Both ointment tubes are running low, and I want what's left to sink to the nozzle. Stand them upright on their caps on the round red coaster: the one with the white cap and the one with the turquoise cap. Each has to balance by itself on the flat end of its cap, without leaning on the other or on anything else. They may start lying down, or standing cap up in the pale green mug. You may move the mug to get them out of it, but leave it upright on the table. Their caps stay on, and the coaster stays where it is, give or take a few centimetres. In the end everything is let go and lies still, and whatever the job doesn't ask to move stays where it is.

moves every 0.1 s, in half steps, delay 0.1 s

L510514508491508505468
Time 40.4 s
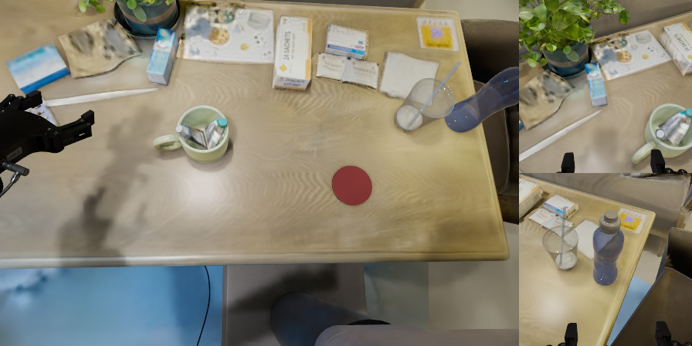C573 R657601285466556575591498542070e650596169 L443609304529559575594499466071e446610193

L519528516484514513468
L539554526473528519478
L551574533465538523494e416394549
L555578530465538512500e424390558
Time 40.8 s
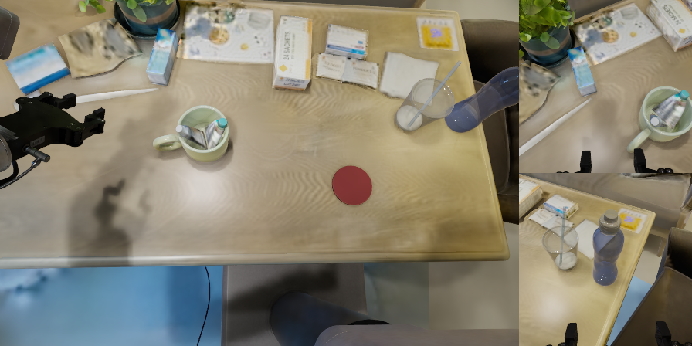C573 R657601285466556575591498542070e650596169 L449617308532571562588501453039e438603197

L551584518466532504500
L546582509472524489500
L545574505476518480500
L534560501478508479500e488468542
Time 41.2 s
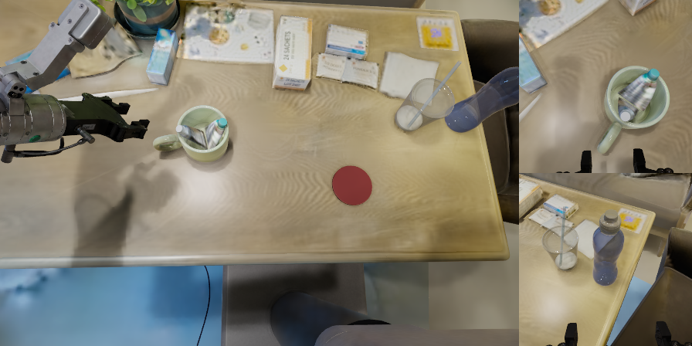C573 R657601285466556575591498542070e650596169 L461633311546581537575487436039e428587209

L526544499484502481500e492480531
L506524500492500493500
L499508502
L499496504
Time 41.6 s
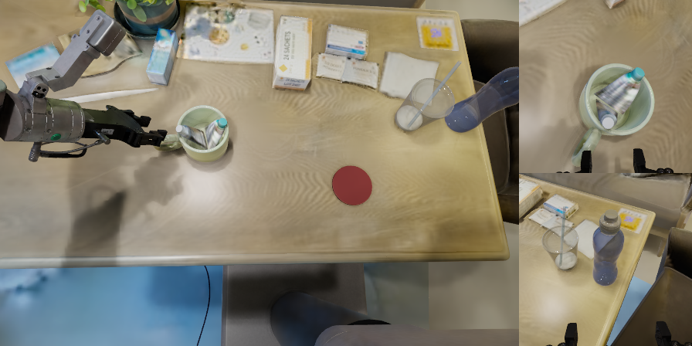C573 R657601285466556575591498542070e650596169 L465641311555578528572473436039e427584214

hold
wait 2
L505506504499500502500
L510512506497502503500
L523526513493504506500
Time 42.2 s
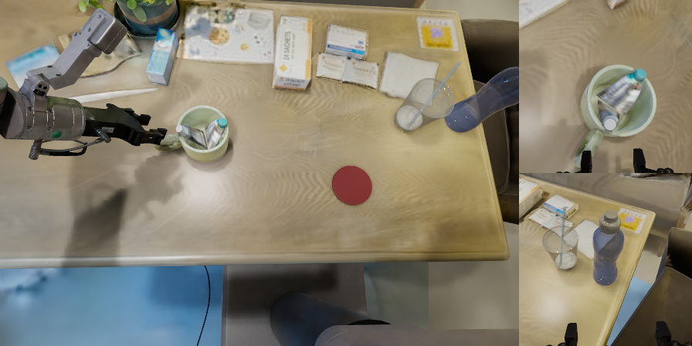C573 R657601285466556575591498542070e650596169 L466641312554579528572473436039e427585216

L532536521491504507500
L542544525494504504500
L544548526497504503500
L534542518e513520527
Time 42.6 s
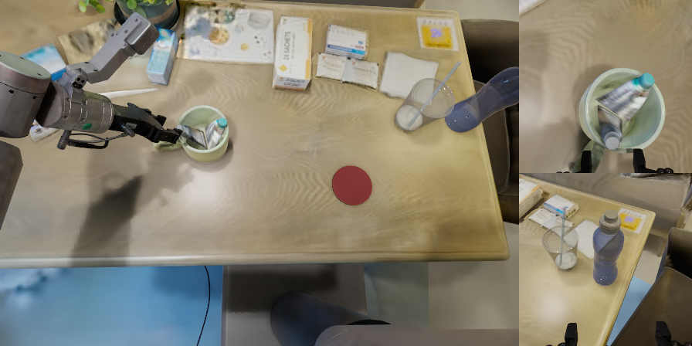C573 R657601285466556575591498542070e650596169 L471650315551583522571474435039e429590222

L525528512e506510517
L509514506500500500462
L506506502500500500462
L502500501500500500474
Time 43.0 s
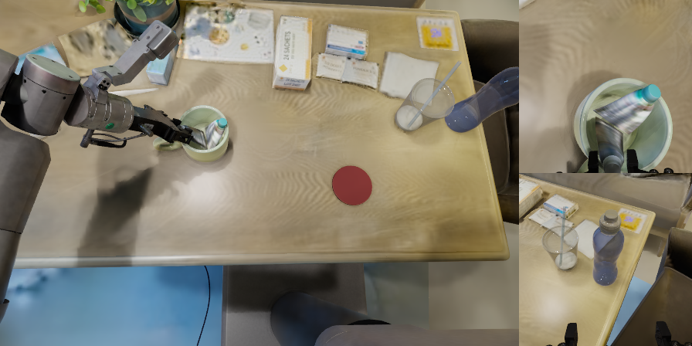C573 R657601285466556575591498542070e650596169 L475655317551583521571473435021e431593226

L500500500500500500485
L500500500500500500485
L502500501500500500485
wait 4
R488506504497498507463 L500476500
R474510505495494513463 L500452500
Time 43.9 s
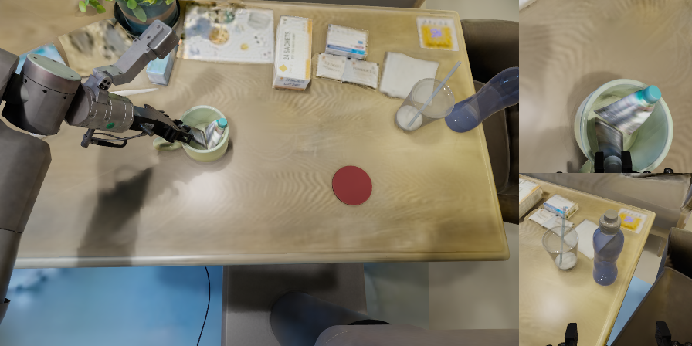C573 R657601285465556575591499542065e650596169 L475654317551583521571473435016e431592226

R455518510491490524474e524478505 L499410504
R440526515487488534492e531474508 L497384503
R427540512482486540500 L513370505507502492490
R418538513482484545500 L529372503512506485490
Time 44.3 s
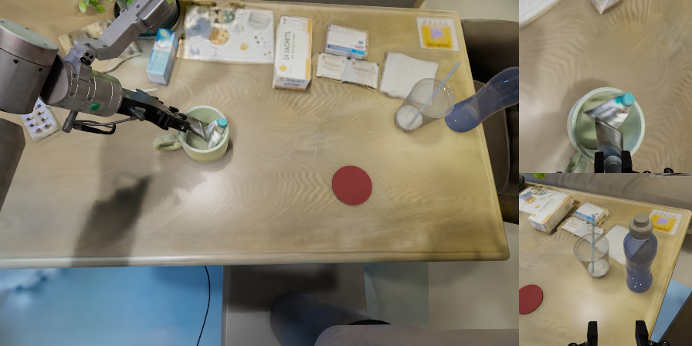C573 R646605287449553568586520548034e654594171 L476637317552583521571472435016e429587226

R414536511485486548500 L572428496521514469490e491484479
R410534510485490548500e506512517 L606476492529518453490e502518468
R408536505485494550500e493516508 L620518474528520451490
R406540498485494550500 L627524466530520450490
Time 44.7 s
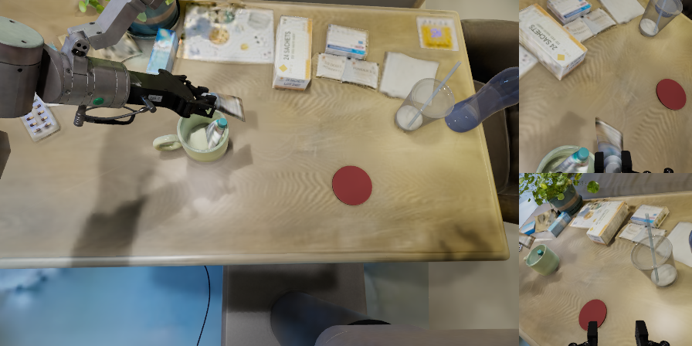C573 R628612289428538558569552551034e655597175 L493623317574562527555468423016e428587222

R406538493485498550500 L631522457534516451490
R405534491484502547500 L629520452534512451490
R404532486482504547500 L623516443533508453490
R403530484482504547500e445524481 L623516439533504455490
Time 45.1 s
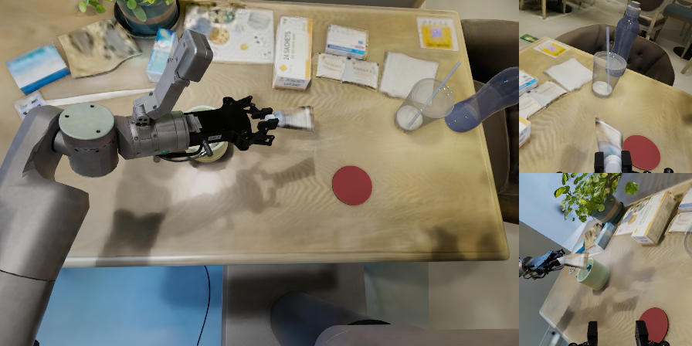C573 R609620287418519554546578543034e647603174 L519626309592526530536476410016e436603214

R403528479481506544500e444514474 L618514430531500459490e585588437
R405534474477508542500 L615510427529496458490e595582432
R414528473476508538500 L604506427525492458490
R424524475479506532500 L597510428520490460490
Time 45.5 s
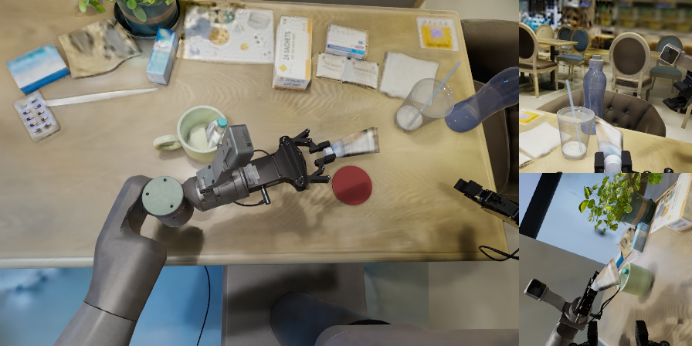C573 R590626283417502556522593529034e636607170 L542628296594491533532489406016e452619202

R445518481484504524500 L571510446514492471490
R462514487489502517500 L549508463507496481490
R483508493494502509500e500494494 L521504485504498491490
R494504498e510494497 L507502494
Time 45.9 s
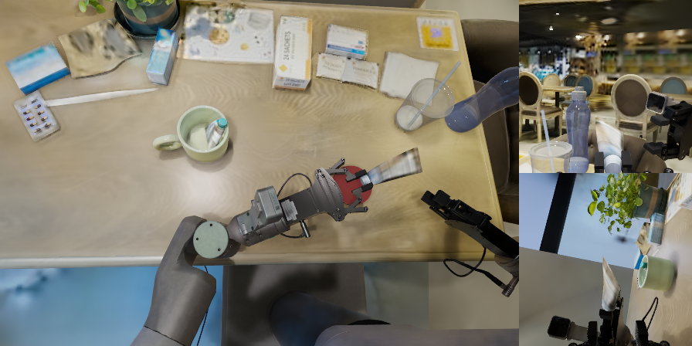C573 R580629280419495559508598520034e627608167 L555629287589471535534493406016e464625195

R499504497
hold
hold
R492502503509500504500
R486504508519500507500
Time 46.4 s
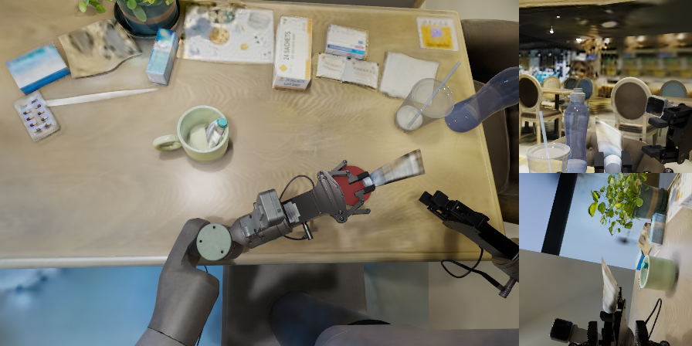C573 R579629280419493559507598521034e628608167 L555629286589470535534492406016e465626195

R470510516535500516500
R460512525550500522500
R442502539538500519500
R430486552523500511500
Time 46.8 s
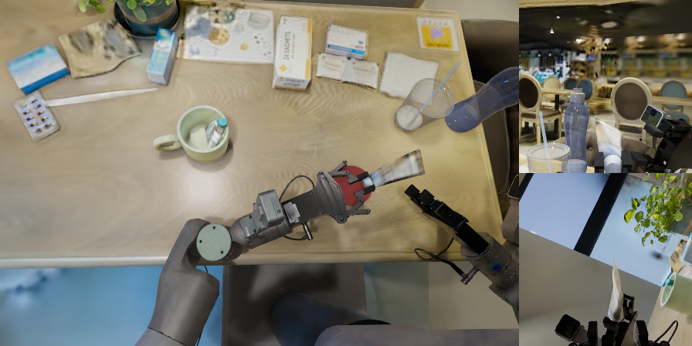C573 R573631283422470555497589545034e628615175 L555629286589470535534492406016e465625195

R443474540512500507500
R462478530e497514525
R482488514500500500466e508504512
R492492503503498499466
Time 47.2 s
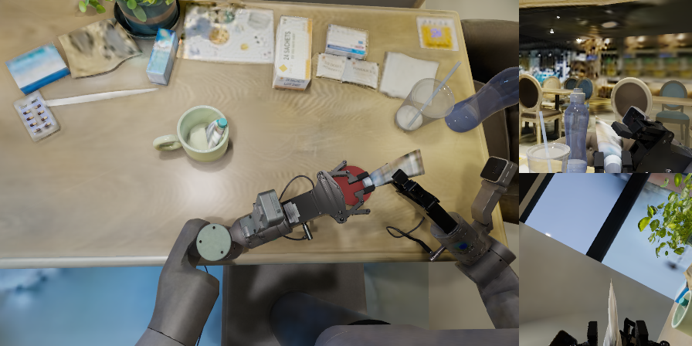C573 R564628290423463553494586551028e623621182 L555629286589470535534492406016e465625195

R500496500502500501478
R502498501500500500493
R500498500500500500492
R500498500500500500492
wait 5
L500500500500500500518
L500500500500500500518
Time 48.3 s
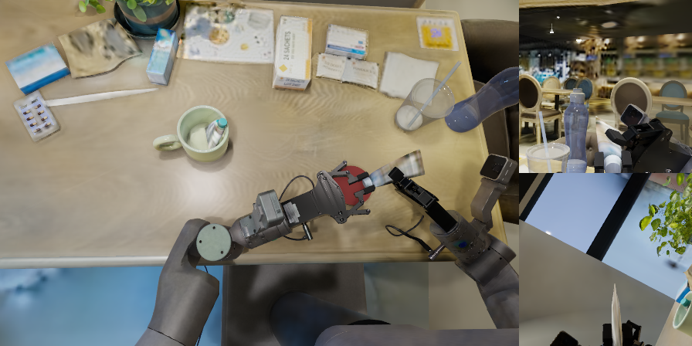C573 R563627290423463552494586551009e624621183 L555629286589470535534492406017e465625195

L500500500500500500515
hold
hold
hold
